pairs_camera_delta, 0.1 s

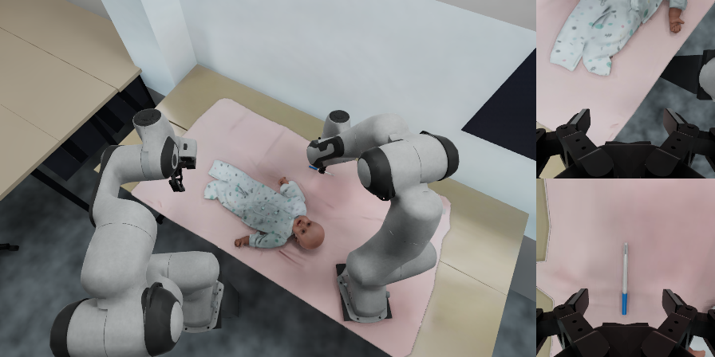R 250 -65 1339, 2 46 89, -39 82 -42, 85. L -295 -2 1054, 2 47 88, 6 88 -47, 85. Camera 1244, -2 -45 -89

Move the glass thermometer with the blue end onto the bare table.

R: position x=-3 y=+1 z=+4 rotation rx=+0.1 ry=+0.1 rz=+1.0
